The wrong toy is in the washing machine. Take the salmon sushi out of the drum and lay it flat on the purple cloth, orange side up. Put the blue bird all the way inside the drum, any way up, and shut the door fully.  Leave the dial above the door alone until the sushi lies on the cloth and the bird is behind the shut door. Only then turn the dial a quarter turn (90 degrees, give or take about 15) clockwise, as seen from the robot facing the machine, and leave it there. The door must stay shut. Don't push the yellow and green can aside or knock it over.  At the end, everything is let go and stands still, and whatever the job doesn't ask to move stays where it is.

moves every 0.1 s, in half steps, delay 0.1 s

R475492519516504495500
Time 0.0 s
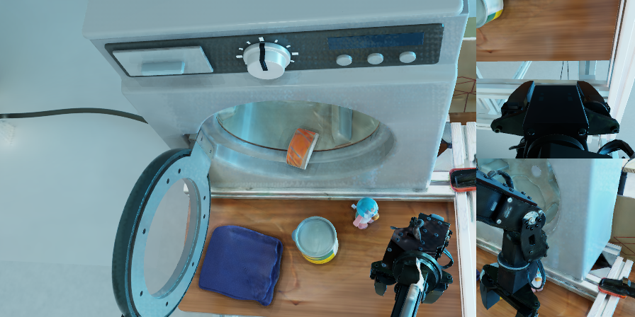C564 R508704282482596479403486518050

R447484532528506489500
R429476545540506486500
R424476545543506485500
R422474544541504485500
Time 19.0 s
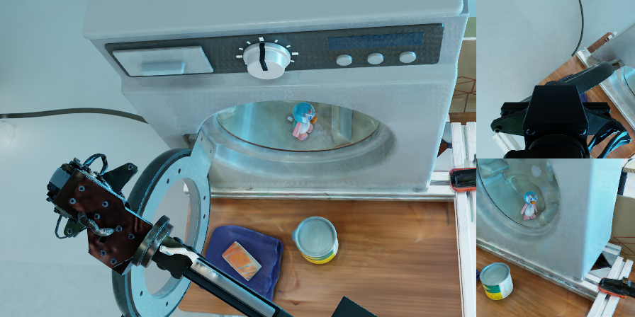C564 R425644301470592525433499426000

R478572500493496492500
R497542496
R498508495
R496496494
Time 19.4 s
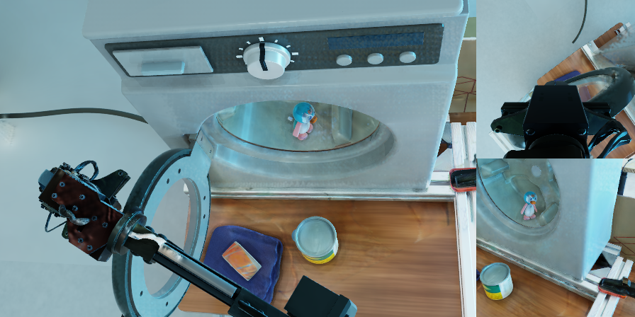C564 R421656302478596519434500425000

R498496495
R497494496
R497494496
R497496496
hold
R499496497
hold
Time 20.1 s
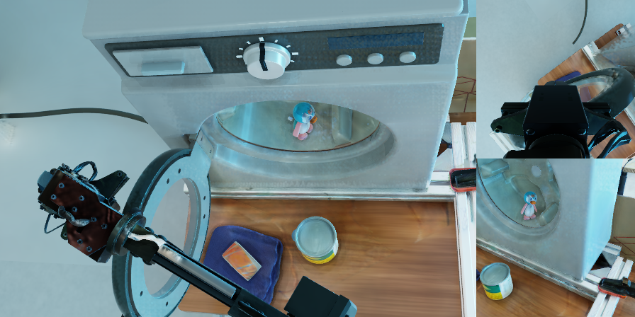C564 R420655302478595520434500425000

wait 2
R535500488500504500500
R570498476500510500500
R594494473500520500500
R606498474500526500500
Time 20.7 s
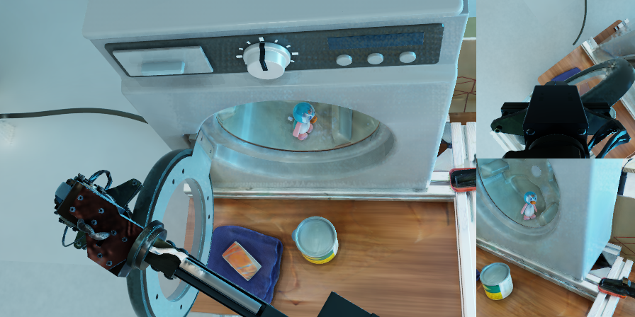C564 R427654298476595521432499427000

R613502493502530501500
R612502508504534500500
R600500523510542503500
R590500531514546507500
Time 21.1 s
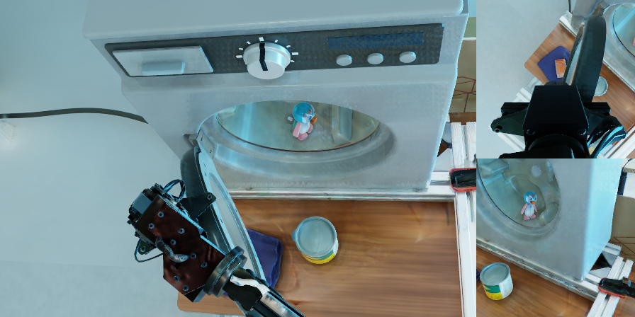C564 R448654296479594527418498443000

R582502538519546507500
R578502545521548503500
R570504552523546503500
R564506556527542504500
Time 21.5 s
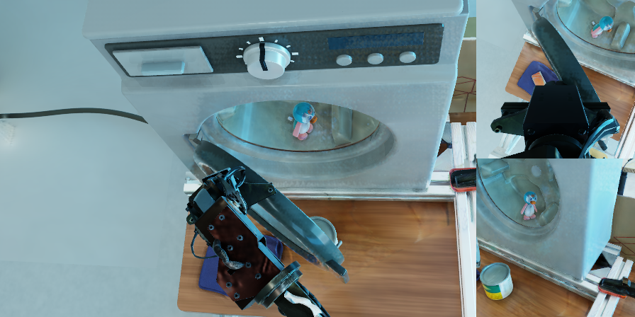C564 R463654304485588545404498472000

R555508556528538502500
R549510555527534500500
R534510548520526496500
R529510541513522495500
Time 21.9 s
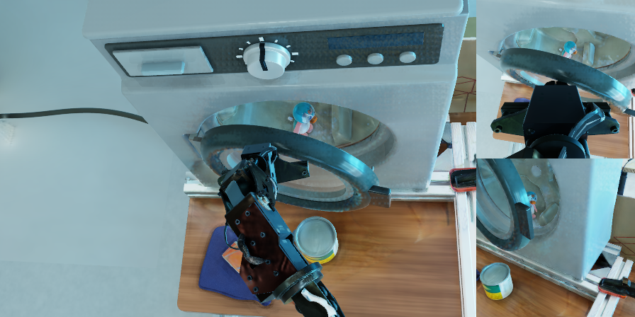C564 R473654315496576564400497497000

R520510537511518496500
R518512536509516495500
R511512523503508495500
R508510511
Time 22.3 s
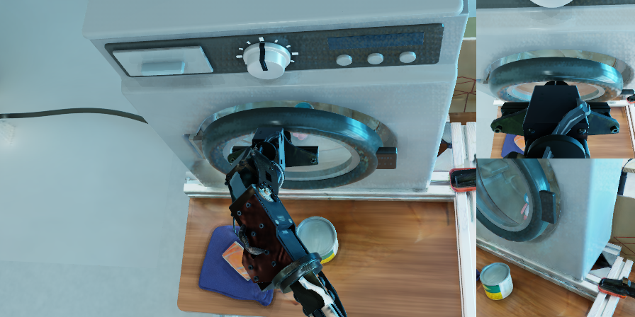C564 R476654321503570571400495508000

R506494487510502494500
R502476463519502494500
R501482471512500495500
R499490488
